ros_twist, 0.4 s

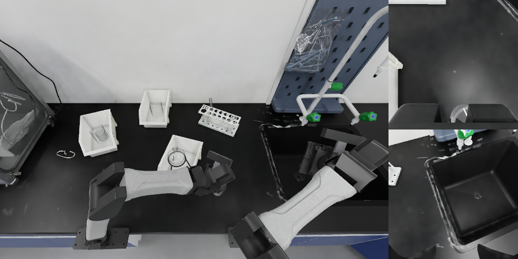R 160 -457 247, 66 -25 -71, -35 -94 0, 62. L 190 -146 61, 56 -33 -76, -48 -87 3, 6. Camera -112 -64 812, 62 0 -78, -1 -100 0

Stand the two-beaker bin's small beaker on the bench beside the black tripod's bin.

right_twist: {linear: {x: 0.000, y: 0.000, z: 0.000}, angular: {x: 0.00, y: 0.00, z: 0.00}}
right_gripper: {position: 0.062}
left_twist: {linear: {x: 0.000, y: 0.000, z: 0.001}, angular: {x: 0.00, y: 0.00, z: 0.00}}
left_gripper: {position: 0.000}
